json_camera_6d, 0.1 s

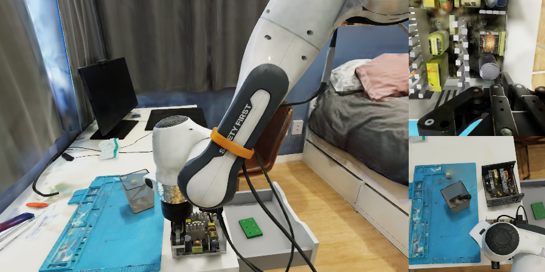R -61 285 598, 2 92 40, 8 39 -92, 4. Camera 535, -2 -92 -40
{"arm": {"position": [-0.061, 0.285, 0.598], "rotation": [0.996, -0.050, 0.069, 0.083, 0.394, -0.915], "gripper": 0.004}}

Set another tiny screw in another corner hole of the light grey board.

{"arm": {"position": [-0.061, 0.288, 0.600], "rotation": [0.996, -0.051, 0.069, 0.083, 0.393, -0.916], "gripper": 0.000}}
